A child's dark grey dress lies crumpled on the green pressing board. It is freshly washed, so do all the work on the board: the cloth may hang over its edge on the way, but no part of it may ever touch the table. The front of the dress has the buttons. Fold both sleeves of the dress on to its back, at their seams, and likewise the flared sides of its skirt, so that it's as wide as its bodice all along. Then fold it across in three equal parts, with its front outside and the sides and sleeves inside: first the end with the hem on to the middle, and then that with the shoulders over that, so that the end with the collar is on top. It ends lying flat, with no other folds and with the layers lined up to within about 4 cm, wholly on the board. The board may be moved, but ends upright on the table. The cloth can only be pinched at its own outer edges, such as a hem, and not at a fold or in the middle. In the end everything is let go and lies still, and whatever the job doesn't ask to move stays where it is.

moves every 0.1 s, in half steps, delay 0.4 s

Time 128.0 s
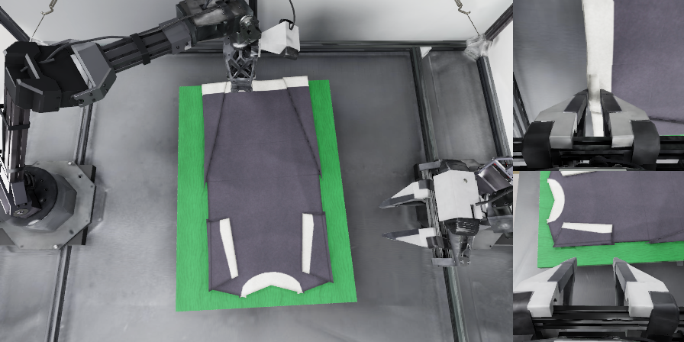C574 R551645273431572502502499600042 L489678357498600503504503400012

L510390424533502498490
L506410412528500500490
L504418407523500500490
L503436409522500501490
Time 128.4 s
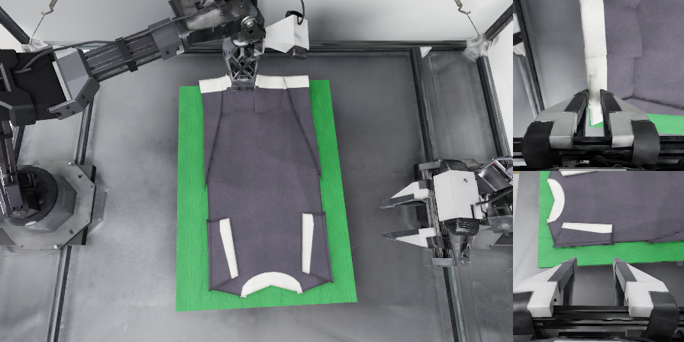C574 R551645273431572502502499600042 L491660350497598518504518402012

L504450413519500499490
L501460427517500500490
L501474427519500499490
L502482425523500500490
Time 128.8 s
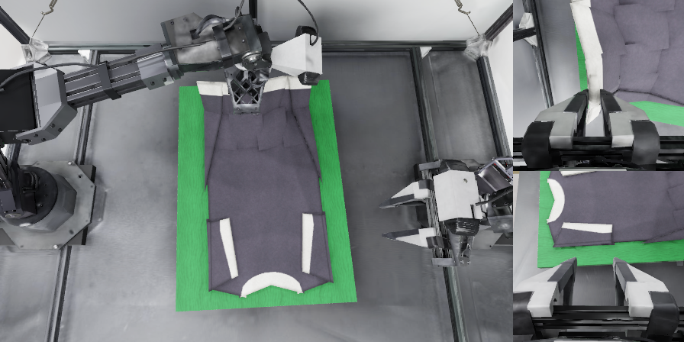C574 R551645273431572502502499600042 L493647335497594533504533406012

L502486425522500501490
L503492422522500501490
L502498425523500500490
L502504431523500500490
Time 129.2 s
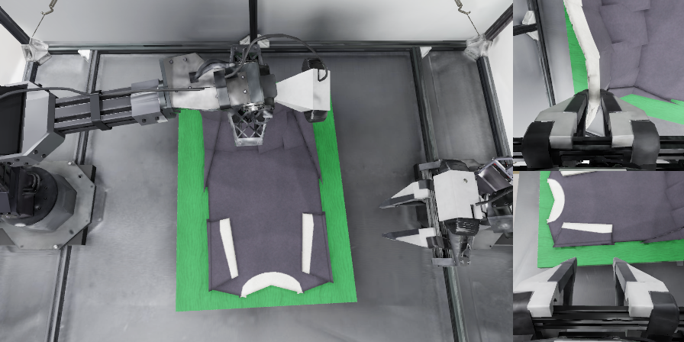C574 R551645273431572502502499600042 L494643322496590543504543410012

L504520430522500502490
L504534430522500502490
L504538437522500502490
L504544441522500502490
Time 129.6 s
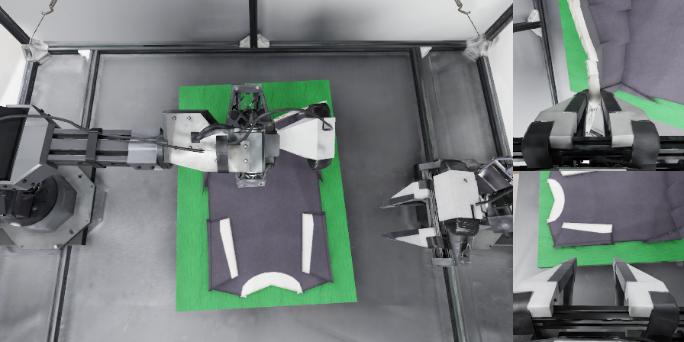C574 R551645273431572502502499600042 L495642309496584554504554416012

L504554441522500502490
L503552450522500502490
L502560454522500502490
L503562461522500502490
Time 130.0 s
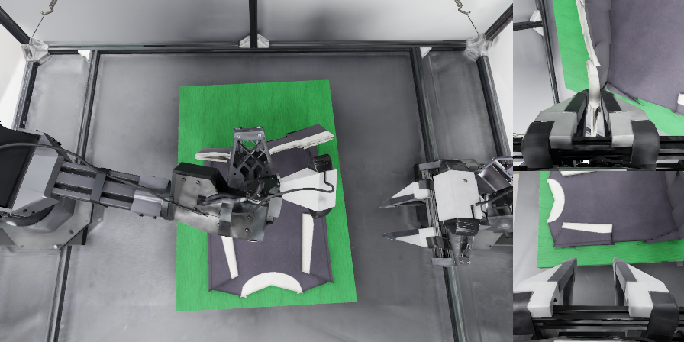C574 R551645273431572502502499600042 L495647297496578563503563423012

L502560465520500503490
L501540478515500501490
L501532485513500500490
L501532491511500500490
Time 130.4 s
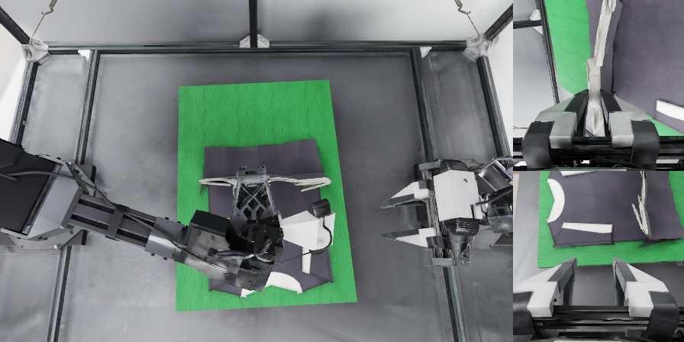C574 R551645273431572502502499600042 L496657288495570571503571430012

L501534491511500500490
L500528489511500500490
L501522491510500498490
L502518493508500499490
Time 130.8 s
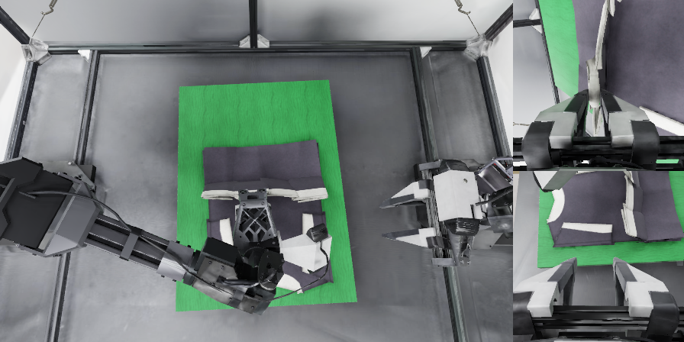C574 R551645273431572502502499600042 L496664284494565576502576435012

L500516496508500499490
L500516494508502499490
L500516494508502499490
L500512496506500500490
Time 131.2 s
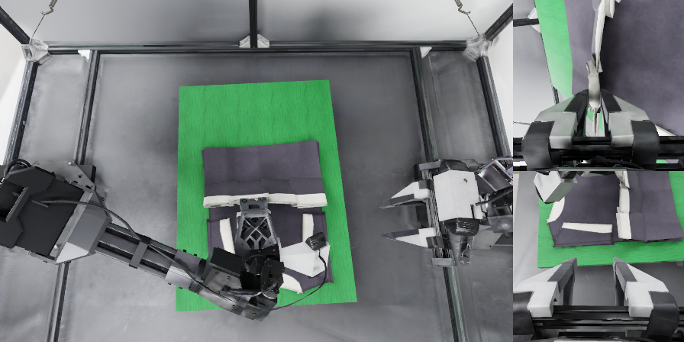C574 R551645273431572502502499600042 L496669283493562578502579438012

L499506498
hold
hold
hold
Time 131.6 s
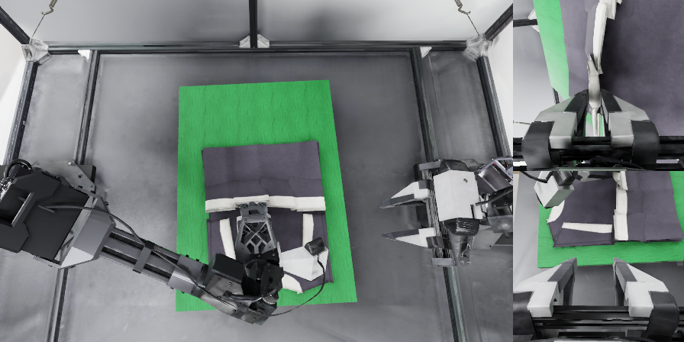C574 R551645273431572502502499600042 L496672282494560580502580440012

hold
hold
hold
hold
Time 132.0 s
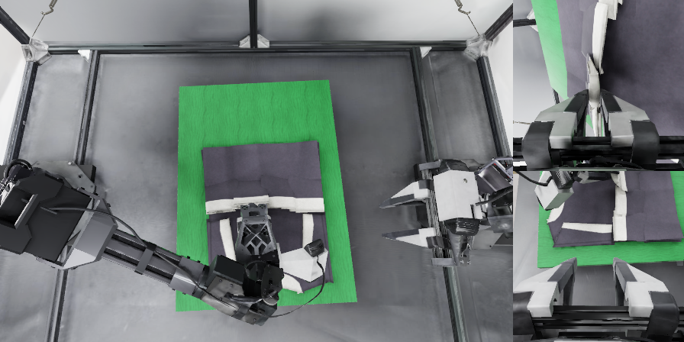C574 R551645273431572502502499600042 L496673282493559580502580441012

hold
hold
hold
L501500497500500500531
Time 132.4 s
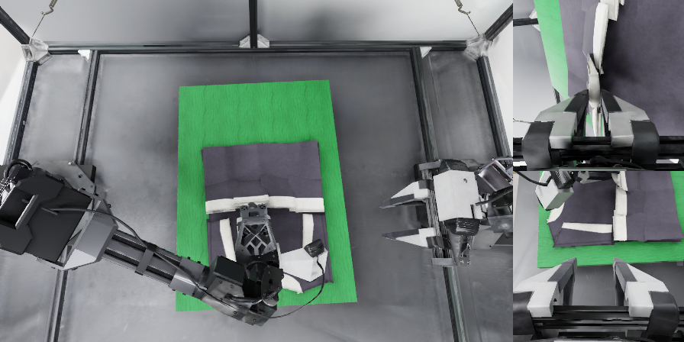C574 R551645273431572502502499600042 L496673282493558581502581442012

L501500497500500500531
L500500500500502500524
L500500500499500498506
hold
hold
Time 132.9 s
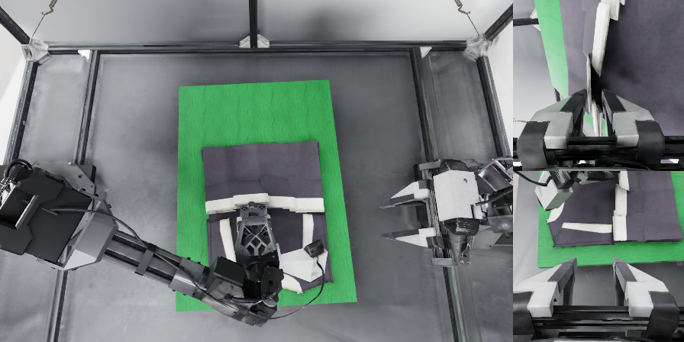C574 R551645273431572502502499600042 L496673282493558581502581442026

hold
L500496496
L500490489
L500468483
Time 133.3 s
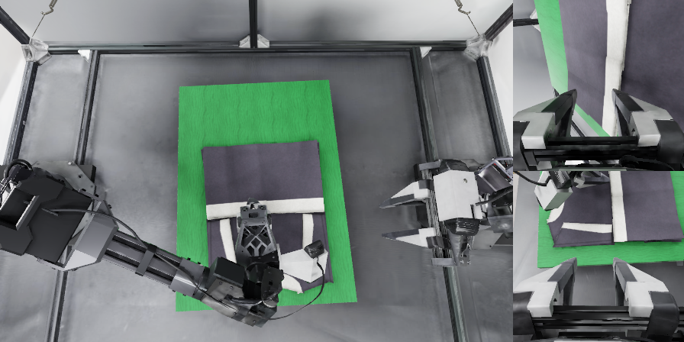C574 R551645273431572502502499600042 L496673282494558581503581442041

L502450478
R493500494500502496500 L493454488495502498500
R486500490499504492500 L482464498493504494500
R473500478498508484500 L464466511488506490500
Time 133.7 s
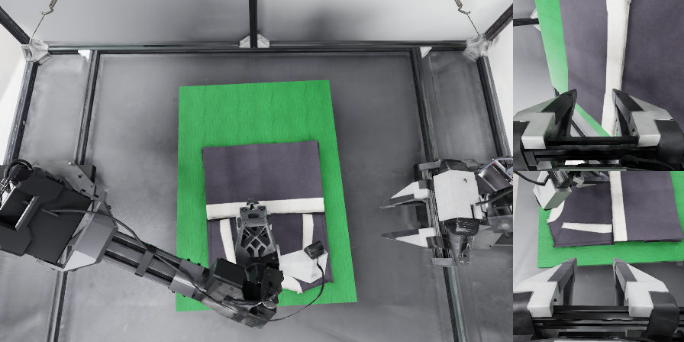C574 R551645273431572502502499600042 L496672281493558581503582442041

R462500471496510478500 L449468519483508487500
R455502465495510474500 L440466522479510482500
R449502461494512472500 L432466525476510481500
R446506458494514472500 L429468528474510482500
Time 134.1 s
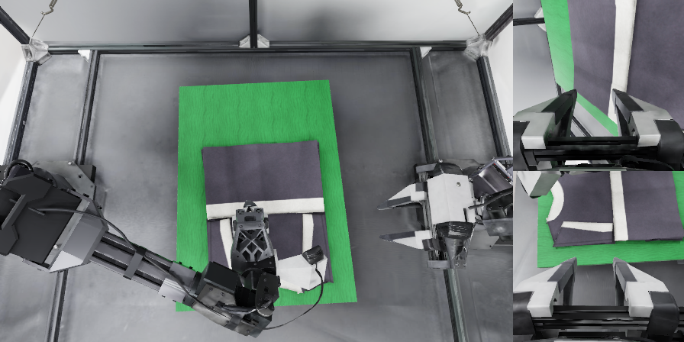C574 R550646272434575503503498600042 L494667279495560580503580441041

R443508455494514472500 L427468529473510480500
R461504470495508481500 L449482523482506485500
R460506468496508482500 L451484522480506486500
R454512462495510481500 L443484525475510484500
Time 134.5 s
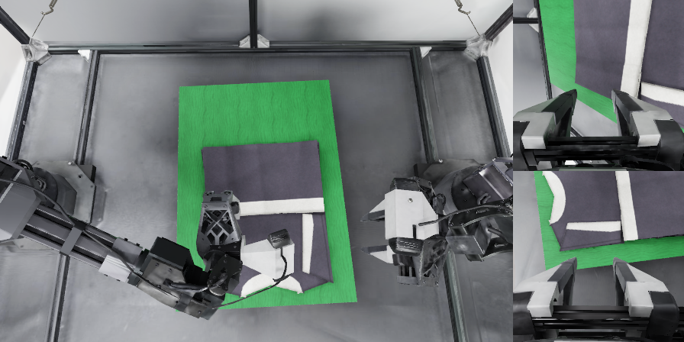C574 R542648266447585507510498599042 L484660282507569572506572431041

R445520454494510479500 L436478528471512479500
R443522455495510481500 L436480530471512479500
R444526459494508485500 L442484523471514479500
R446528458494506489500 L446488522469512479500
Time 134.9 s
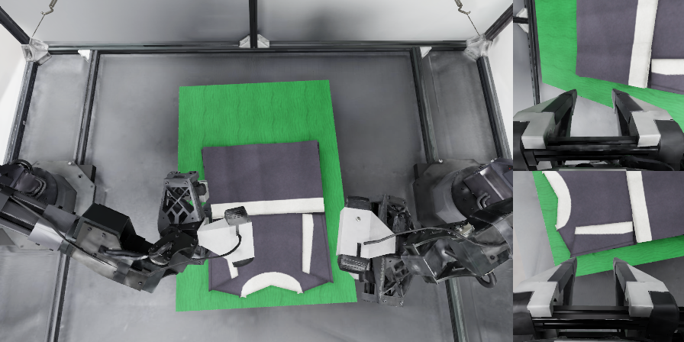C574 R535651261461592509516498599042 L474655285519576562509561421041

R447532460495504493500 L454492519469512479500
R449534459496502495500 L458494518469512479500
R456540463 L470498511474510482500
R466544470 L481504507478508487500
